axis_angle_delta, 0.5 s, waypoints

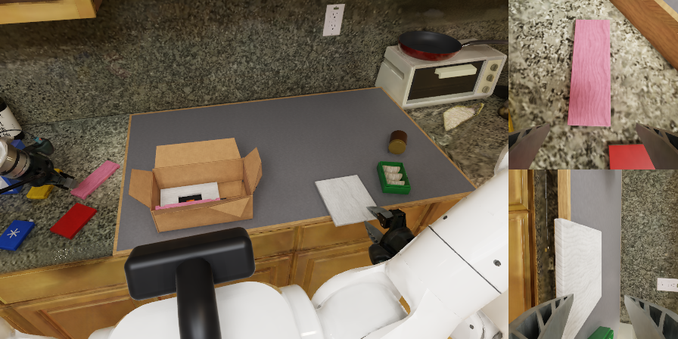R 304 -403 107, 95 16 -27, 27 0 96, 45. L 603 364 77, 41 -29 -86, -57 -82 0, 71. Camera -118 -31 735, 71 -14 -69, -19 -98 0

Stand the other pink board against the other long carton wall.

right position: -1.9 -0.5 -3.7; rotation: -0.57 -0.55 0.61 3.5; gripper: 4.4
left position: 0.0 0.0 0.0; gripper: 7.2
